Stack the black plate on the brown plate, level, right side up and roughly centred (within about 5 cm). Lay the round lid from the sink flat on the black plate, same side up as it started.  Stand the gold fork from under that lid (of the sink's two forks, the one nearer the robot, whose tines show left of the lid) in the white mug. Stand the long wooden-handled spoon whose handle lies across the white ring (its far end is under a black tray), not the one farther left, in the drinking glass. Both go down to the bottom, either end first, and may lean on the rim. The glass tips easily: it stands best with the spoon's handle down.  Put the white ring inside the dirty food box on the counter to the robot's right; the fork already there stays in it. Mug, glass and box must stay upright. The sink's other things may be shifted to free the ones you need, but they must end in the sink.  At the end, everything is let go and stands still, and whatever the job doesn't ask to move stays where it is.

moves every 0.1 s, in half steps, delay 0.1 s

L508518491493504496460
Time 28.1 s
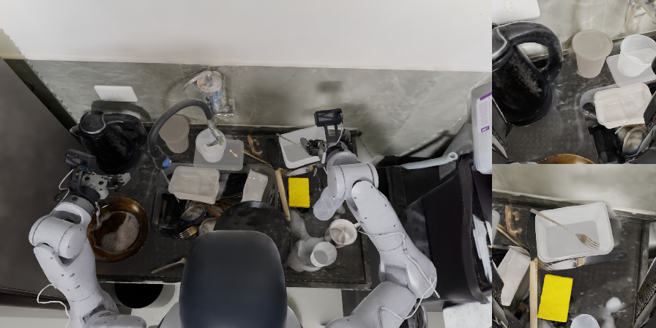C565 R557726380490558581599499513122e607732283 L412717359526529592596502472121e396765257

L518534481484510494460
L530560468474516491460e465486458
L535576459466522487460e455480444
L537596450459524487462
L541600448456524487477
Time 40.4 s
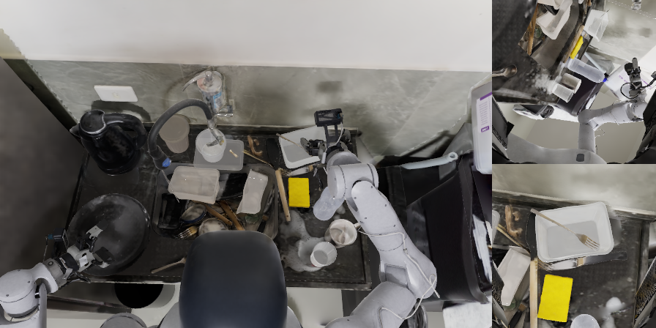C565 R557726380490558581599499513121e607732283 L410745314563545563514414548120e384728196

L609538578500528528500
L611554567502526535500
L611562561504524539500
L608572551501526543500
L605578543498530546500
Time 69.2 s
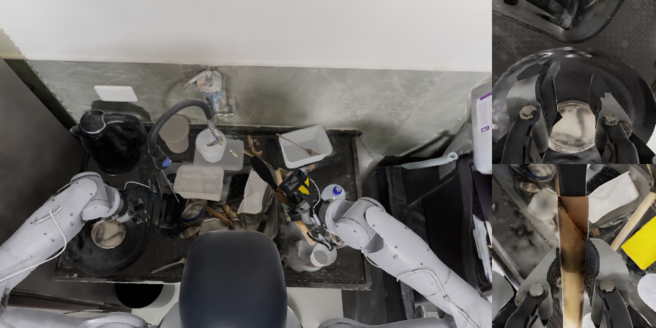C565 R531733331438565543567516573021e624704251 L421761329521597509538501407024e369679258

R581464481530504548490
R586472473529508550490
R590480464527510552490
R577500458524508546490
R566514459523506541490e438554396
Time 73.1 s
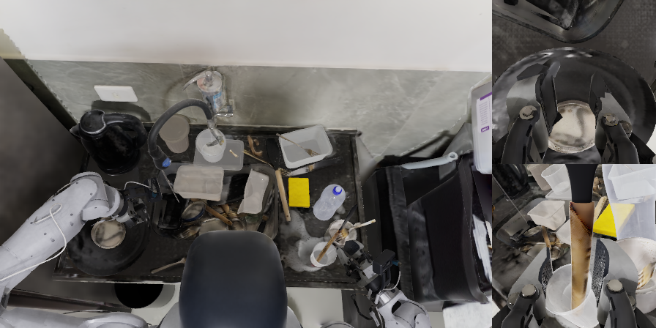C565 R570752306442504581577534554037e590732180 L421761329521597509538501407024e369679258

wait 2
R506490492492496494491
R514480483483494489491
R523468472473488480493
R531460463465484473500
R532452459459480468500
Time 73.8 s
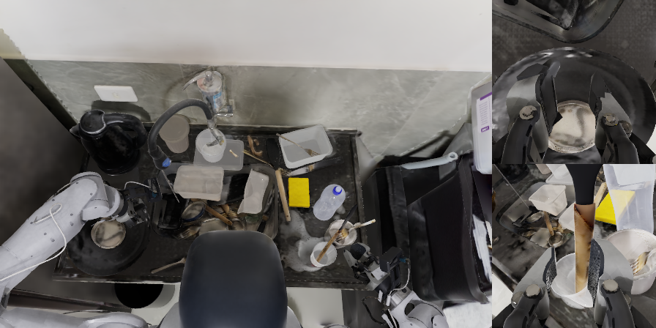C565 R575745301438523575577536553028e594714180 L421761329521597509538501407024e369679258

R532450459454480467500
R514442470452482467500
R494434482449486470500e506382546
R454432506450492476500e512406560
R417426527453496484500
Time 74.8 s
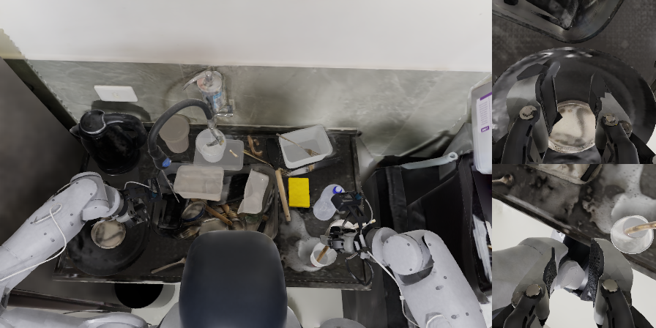C565 R551728305451583527587543525028e600662215 L421761329521597509538501407024e369679258

R399598533464508483500
R411606532467508480500
R413610532470508480500
R418614533473510480500
R421614533477512478500e404520662
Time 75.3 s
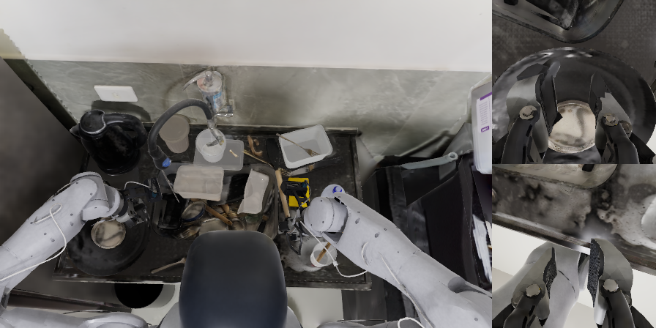C565 R527751315465593508594535505028e589651257 L421761329521597509538501407024e369679258

R422616534484512479500e402540645
R419616534490512481500
R426618535501512477500
R432620537512512476500
R442614529516510477500
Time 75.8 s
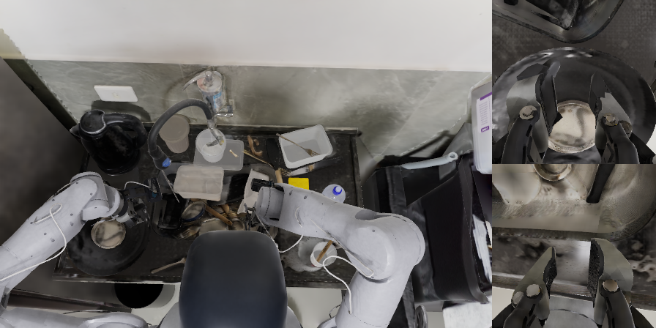C565 R508779326483598506598517489028e564660288 L421761329521597509538501407024e369679258

R450606526517508480500
R462578518513506485500
R473556511509504489500
R486526507505502494500e486530517
R496510502e504516511
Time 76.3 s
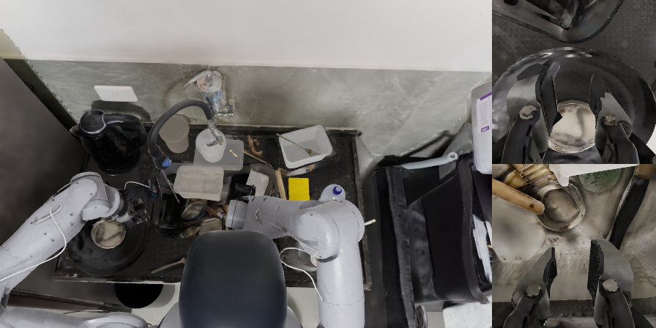C565 R499799331498598519598505484028e545673299 L421761329521597509538501407024e369679258

hold
hold
hold
hold
hold
hold
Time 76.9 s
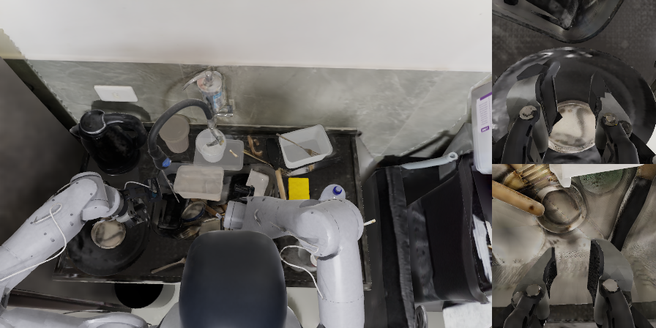C565 R498799331498598519598505483028e545676301 L421761329521597509538501407024e369679258

hold
R506520502
R512542502
R516566503
R513578503
R507570504e507562526
R503558503e509558523
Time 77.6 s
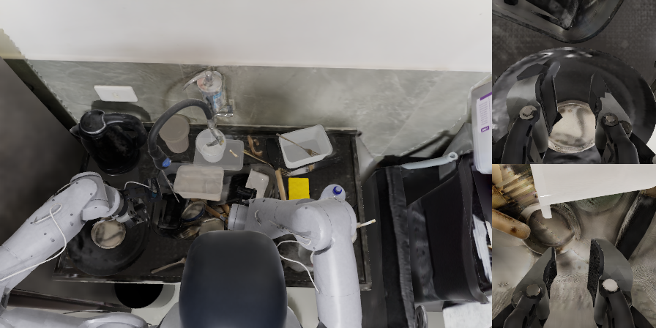C565 R501811333498598520599505484028e544684304 L421761329521597509538501407024e369679258

R499540502
R500530503
R500516503
R501508498
hold
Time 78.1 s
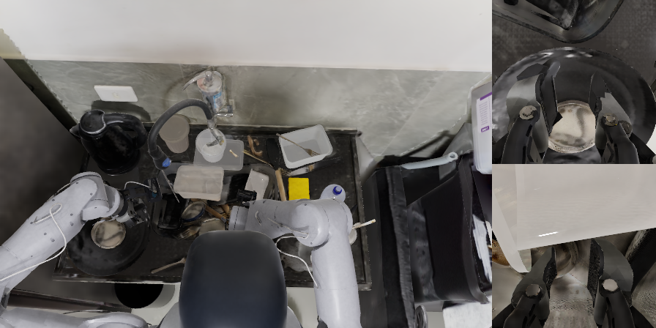C565 R501819334498598519598505483028e545692307 L421761329521597509538501407024e369679258

hold
R501502498500500500472
R501502498500500500472
R500502497500498500483
R498502499500498500492
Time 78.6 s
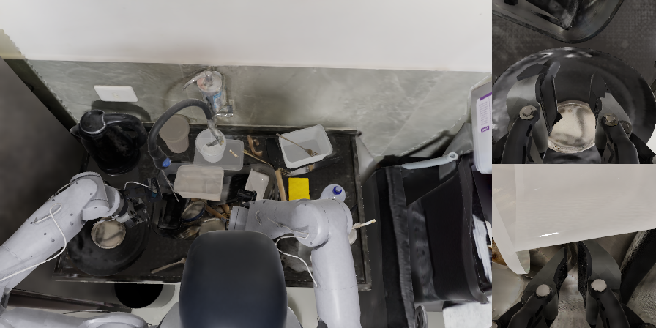C565 R501819334498598519598505483008e545691307 L421761329521597509538501407024e369679258

R501500498500500500492
R501500498500500500492
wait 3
R516490490
R531480482
R526436491
R512396502
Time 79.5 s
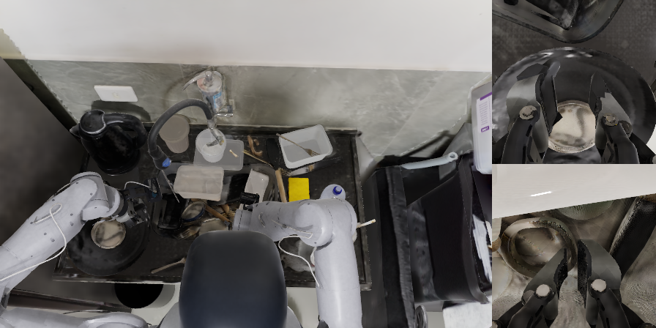C565 R504817331498598518599505484008e547688306 L421761329521597509538501407024e369679258

R506364518504496498492
R512354526507492495492
R528358554511486493492
R541368573512482492492
R557388594513482490492
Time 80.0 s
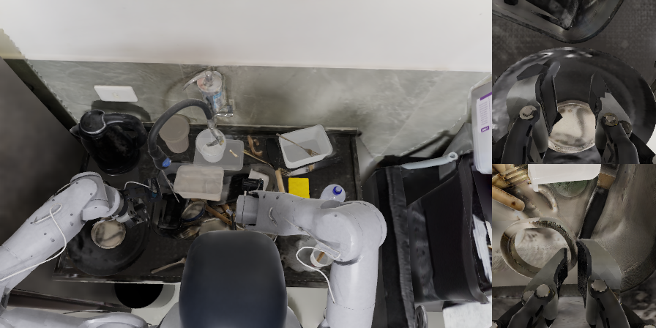C565 R510787335501598520600500493008e554667296 L421761329521597509538501407024e369679258

R564402608515480489492
R570416613513480487492
R574422614513482487492
R580434616513482487492
R581444618513480487492
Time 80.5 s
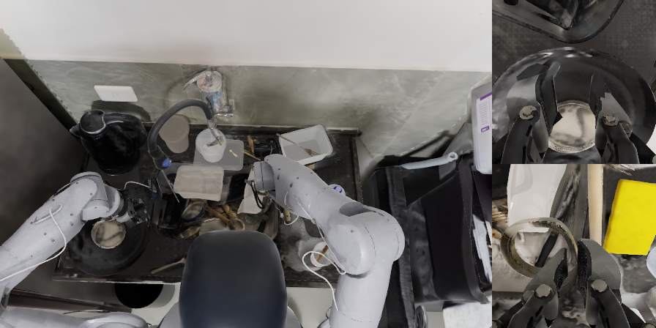C565 R526766360507595529599489512008e558661290 L421761329521597509538501407024e369679258

R587466617512482486492
R594484615510484488492e525544536
R590502604509486489492e529552540
R584512593506488492492
R561514567504490495492
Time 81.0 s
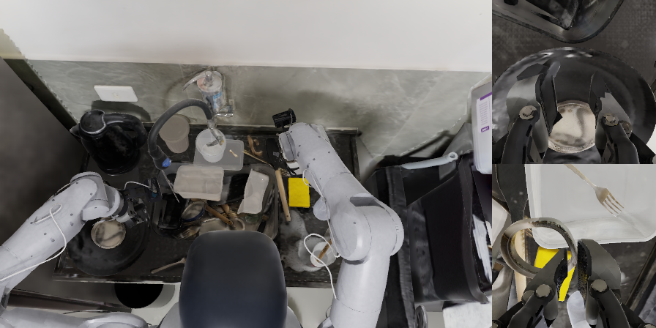C565 R550761389512591539593476529008e561668296 L421761329521597509538501407024e369679258

R545510548504494495492
R524504525
R509500511
R500498503
R500496503
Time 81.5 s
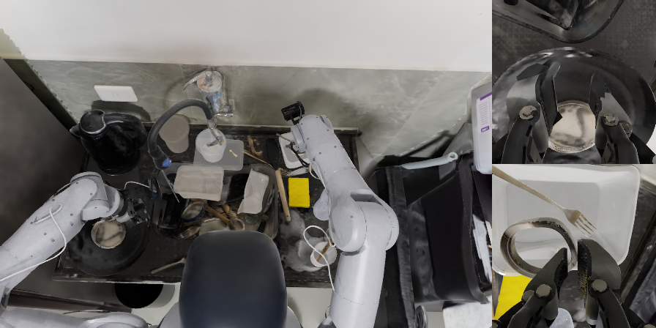C565 R555763395512591541591474531008e562674300 L421761329521597509538501407024e369679258

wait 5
R499518502
R499538502
R498568499
R500586497
R501582498
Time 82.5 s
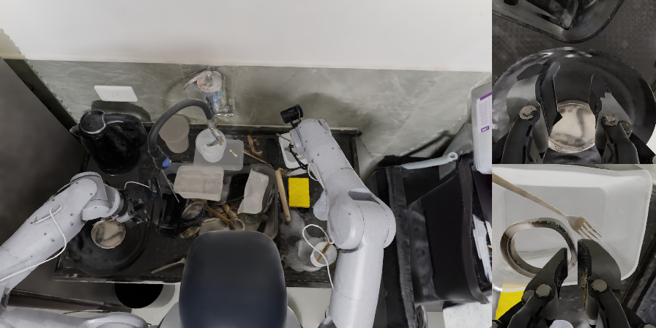C565 R555770396512590542591474531008e562678302 L421761329521597509538501407024e369679258

R500568500
R499548502
R499538502
R500522500
R500510500
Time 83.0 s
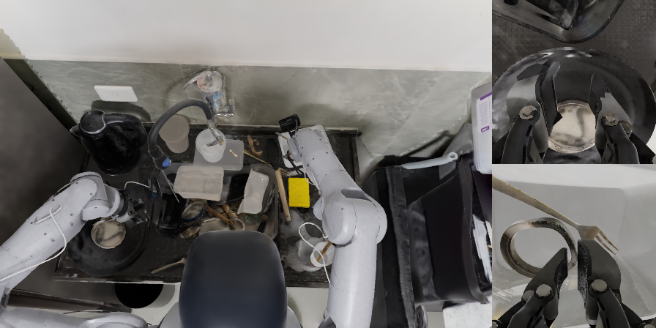C565 R555783397512590541591474531008e561685306 L421761329521597509538501407024e369679258

R500504497
R500504497
R500504497
R500504497
R500504497
R500504497
R500504497
R500504497
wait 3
R498498499499500502515
R498494499499500502515
R499472502502500501512
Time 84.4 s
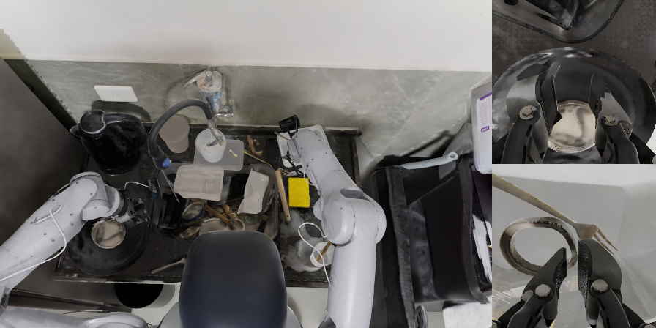C565 R555784396512591540591474531019e561684305 L421761329521597509538501407024e369679258

R499448504
R497412503
R496390499
R495384496
R496390492
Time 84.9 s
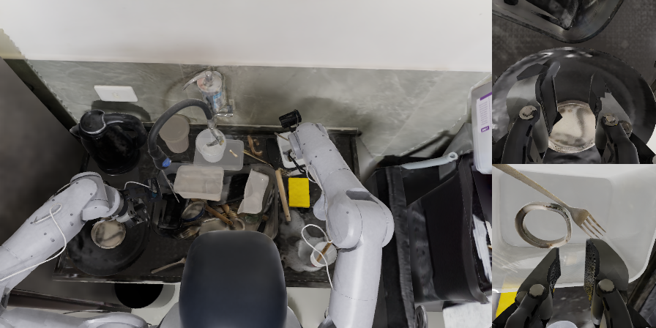C565 R554768393512591540591474531021e562676301 L421761329521597509538501407024e369679258

R496416492
R498434496
R498462499
R499478504
R498488506
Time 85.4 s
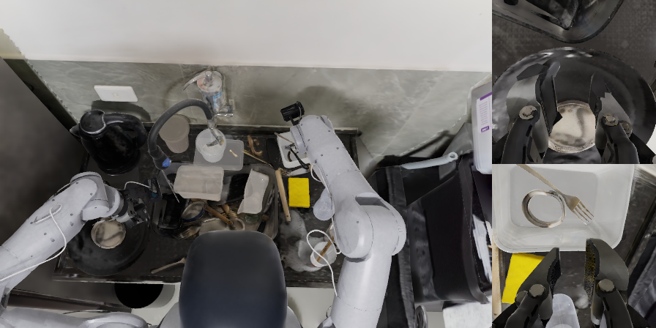C565 R554757391512591540591474531021e562668296 L421761329521597509538501407024e369679258

R499488507
R499488507
R499486507
R501488506
R499492504
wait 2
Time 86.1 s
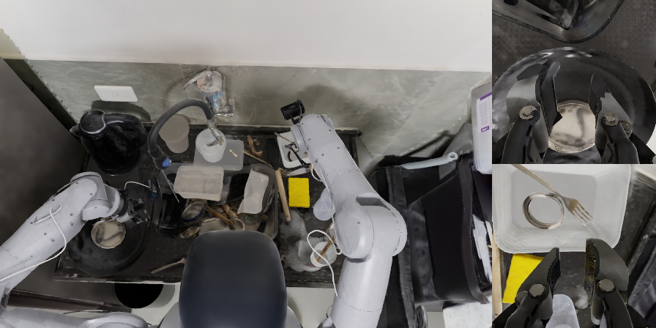C565 R554755392512590541591474531021e563668296 L421761329521597509538501407024e369679258

hold
hold
hold
hold
hold
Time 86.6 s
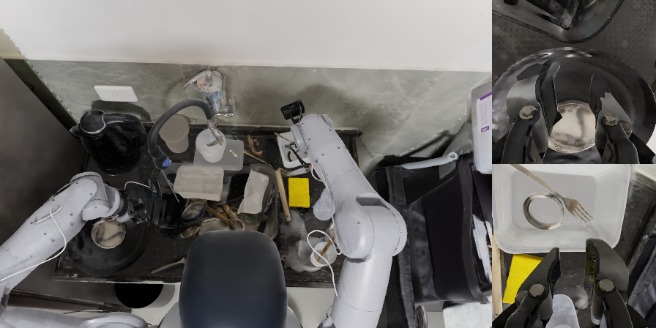C565 R554755392512590541592474531021e563668296 L421761329521597509538501407024e369679258

hold
hold
hold
hold
hold
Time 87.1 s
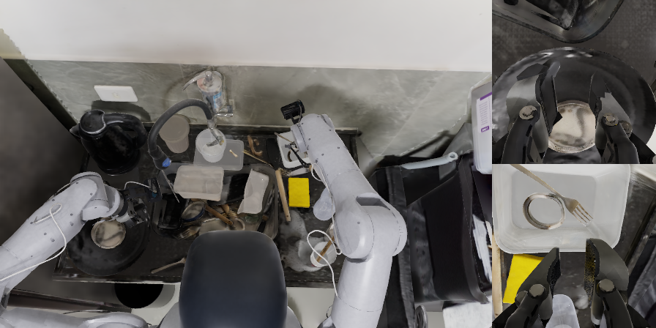C565 R554755392512590541592474531021e563668296 L421761329521597509538501407024e369679258

hold
hold
hold
hold
hold
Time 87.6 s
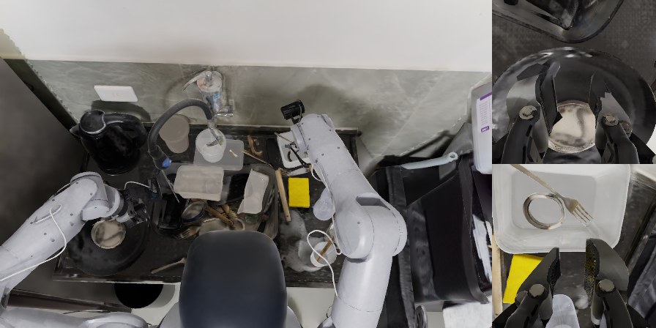C565 R554755392512590541592474531021e563668296 L421761329521597509538501407024e369679258

done
